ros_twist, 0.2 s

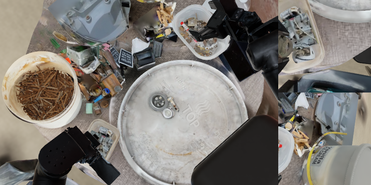R 449 -340 167, 76 21 -62, 26 -97 -1, 107. L 359 180 74, 6 1 -100, -9 100 1, 40. Camera 187 114 1202, 18 -15 -97, -64 -77 0

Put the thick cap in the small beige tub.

right_twist: {linear: {x: 0.000, y: 0.000, z: 0.000}, angular: {x: 0.00, y: 0.00, z: 0.00}}
right_gripper: {position: 0.107}
left_twist: {linear: {x: -0.001, y: 0.001, z: -0.019}, angular: {x: -0.03, y: 0.04, z: -0.01}}
left_gripper: {position: 0.025}
